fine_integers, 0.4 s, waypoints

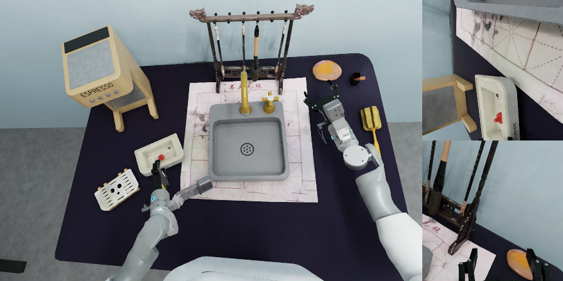R 604 -225 128, 95 30 -8, 31 -88 36, 72. L 330 321 70, 76 33 -56, -51 -22 -83, 37. Camera 156 -4 860, 33 17 -93, 7 -99 -16
60421,-22528,12844,21494,7581,20944,7240,33012,32121,7034,-18681,12284,-6494,3657

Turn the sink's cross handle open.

60420,-22528,12844,21494,7581,20944,7240,32133,31773,4884,-18815,12097,-6404,3754
